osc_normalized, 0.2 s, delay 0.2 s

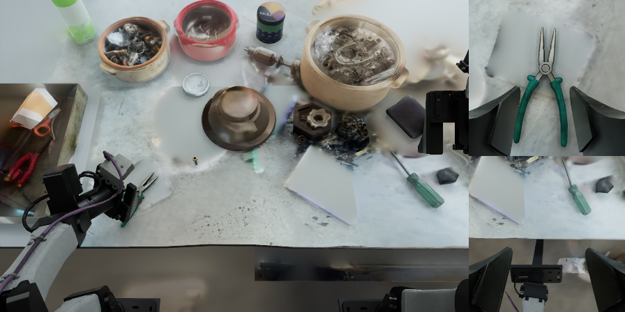R 279 -354 306, 45 0 -89, 1 -100 1, 87. L 282 296 43, 64 -44 -63, -57 -82 -1, 58. Camera -5 17 862, 43 2 -90, 0 -100 -2

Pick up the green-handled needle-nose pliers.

[0.000, 0.000, 0.000, 0.000, 0.000, 0.000, -1.00, -0.031, -0.011, -0.068, -0.022, -0.036, 0.076, 0.21]
